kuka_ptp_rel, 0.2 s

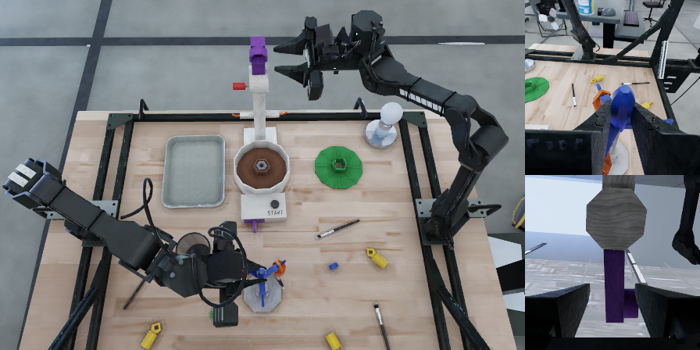R joints -48 103 85 17 -49 -5, 292 -28 369, -3 100 0, -100 -3 -8, 48. L joints -30 93 79 -18 -29 -16, -163 15 275, 4 -89 -45, -100 -4 -1, 18. Camera -294 4 1020, 42 1 -91, 0 -100 -1

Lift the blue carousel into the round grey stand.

R: GRIP(48.5)
L: PTP_REL {A1 -0.06, A2 -0.05, A3 -0.84, A4 0.78, A5 -0.07, A6 -0.04}
L: GRIP(0.0)
